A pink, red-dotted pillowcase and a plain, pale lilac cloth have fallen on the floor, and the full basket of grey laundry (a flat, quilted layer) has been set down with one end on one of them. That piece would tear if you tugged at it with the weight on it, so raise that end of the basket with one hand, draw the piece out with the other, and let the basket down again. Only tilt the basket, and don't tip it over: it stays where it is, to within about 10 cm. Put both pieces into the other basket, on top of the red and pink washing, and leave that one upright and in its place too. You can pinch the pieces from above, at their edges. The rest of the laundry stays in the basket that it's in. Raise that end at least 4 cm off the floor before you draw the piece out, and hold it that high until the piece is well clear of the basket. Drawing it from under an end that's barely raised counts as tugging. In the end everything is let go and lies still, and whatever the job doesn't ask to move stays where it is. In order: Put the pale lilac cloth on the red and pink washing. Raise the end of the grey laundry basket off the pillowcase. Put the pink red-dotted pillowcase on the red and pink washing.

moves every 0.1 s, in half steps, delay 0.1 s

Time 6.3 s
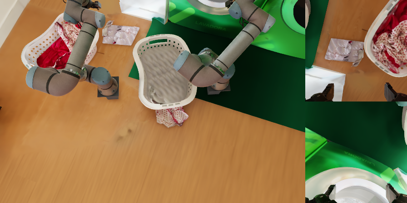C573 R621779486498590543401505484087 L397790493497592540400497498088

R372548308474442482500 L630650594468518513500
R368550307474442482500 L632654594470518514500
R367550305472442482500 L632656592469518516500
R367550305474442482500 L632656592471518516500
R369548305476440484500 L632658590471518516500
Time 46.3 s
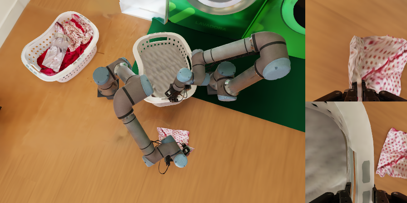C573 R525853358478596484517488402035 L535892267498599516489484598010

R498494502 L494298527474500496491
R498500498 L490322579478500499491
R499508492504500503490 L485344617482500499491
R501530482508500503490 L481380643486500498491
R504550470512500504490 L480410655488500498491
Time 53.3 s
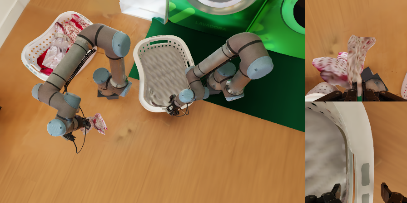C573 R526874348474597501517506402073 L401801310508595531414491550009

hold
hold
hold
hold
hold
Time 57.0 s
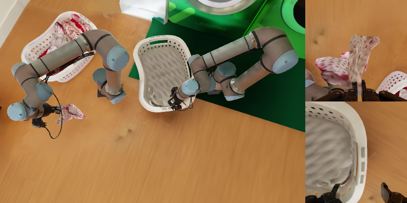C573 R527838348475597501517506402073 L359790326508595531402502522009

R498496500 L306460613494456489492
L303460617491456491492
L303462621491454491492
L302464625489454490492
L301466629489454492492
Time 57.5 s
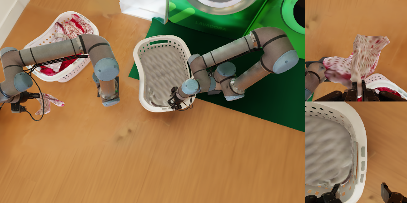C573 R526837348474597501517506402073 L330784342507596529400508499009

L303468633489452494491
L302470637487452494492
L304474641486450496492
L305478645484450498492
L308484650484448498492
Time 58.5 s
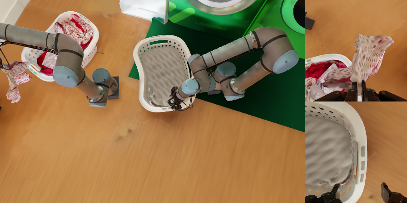C573 R526837348474597501517506402073 L274777384499599515415507447009

L437538685480452497492
L469548687482456497492
L511560688484464496492
L544568686484470496492
L578580683488478496492
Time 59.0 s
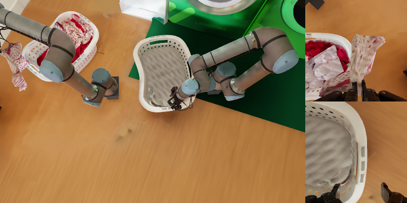C573 R526837348474597501517506402073 L265783412499600505431502428009

L603584681490484497492
L622588677494490499492
L632592675496494499492
L637594671
L641596670
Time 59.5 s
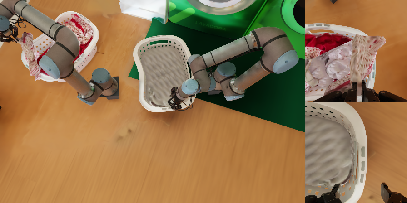C573 R526837348474597501517506402073 L279795439500600500437500422009

L641596670
L641596670
L639600668
L639604668
L636612663
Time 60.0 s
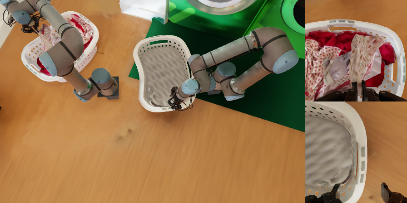C573 R526837348474597501517506402073 L298808462500600500438500422009

L634618659
L629632654
L624642647
L614646634
L606648620
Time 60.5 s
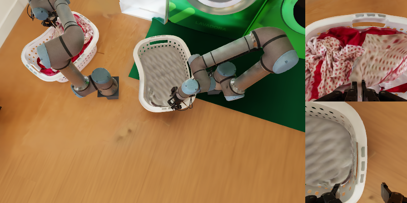C573 R526837348474597501517506402073 L319827489500600500438500422009

L593640600
L581630585
L565610566
L553594550
L539570536
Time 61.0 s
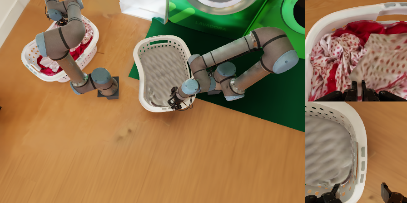C573 R526837348474597501517506402073 L332847504500600500438500422009

L527552524
L518534515500500498537
L511520508500500498537
L508512503500500500537
L504508501500500500537
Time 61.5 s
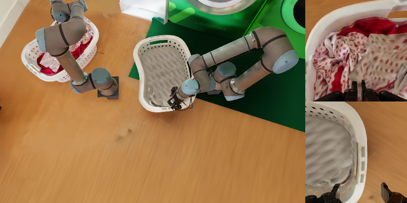C573 R526837348474597501517506402073 L336854507500600500438500422014

L504506501500500500527
L502504500500500500511
hold
hold
hold
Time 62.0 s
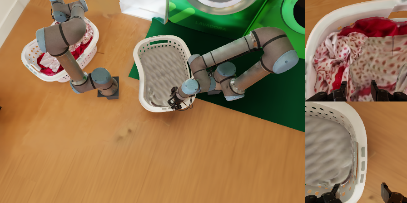C573 R526837348474597501517506402073 L336855507500600500438500422046

L495474493
L488446486
L479404475
L470366469
L467344463
L464330458
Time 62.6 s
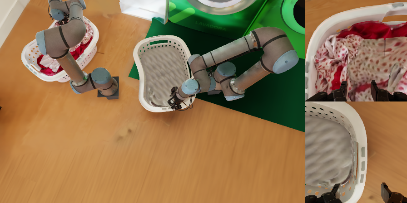C573 R526837348474597501517506402073 L335846505500600500438500422046

L468336459
L469348461
L478388473
L484424482
L490454488
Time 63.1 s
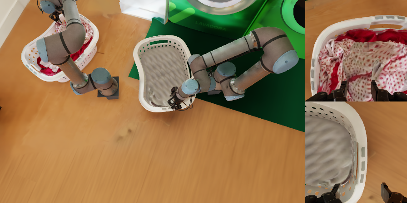C573 R526837348474597501517506402073 L330824500500600500438500422046

L493474493
L497484495
L496490497
L498496500
hold
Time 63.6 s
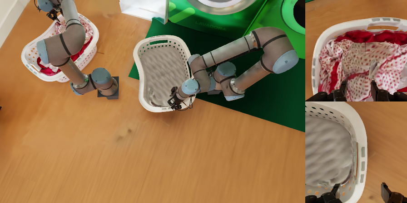C573 R526837348474597501517506402073 L329820499500600500438500422046

hold
L502504502
L502504502
L502504500
L502504500
L502504500
hold
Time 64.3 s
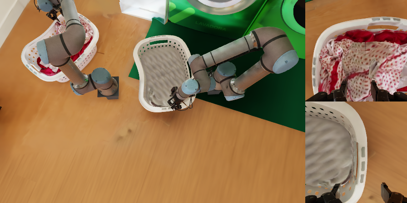C573 R526837348474597501517506402073 L329820499500600500438500422046

hold
hold
hold
hold
hold
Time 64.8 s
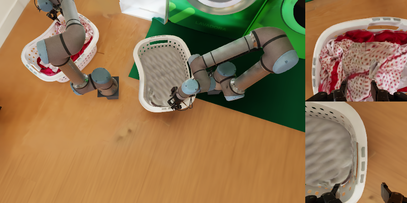C573 R526837348474597501517506402073 L329820499500600500438500422046

hold
hold
hold
hold
hold
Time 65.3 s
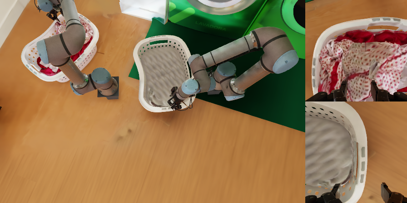C573 R526837348474597501517506402073 L329820499500600500438500422046

hold
hold
hold
hold
hold
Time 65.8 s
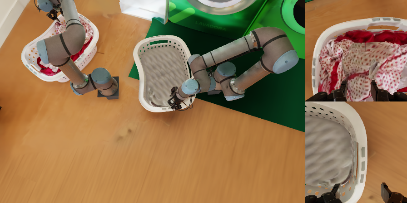C573 R526837348474597501517506402073 L329820499500600500438500422046

done
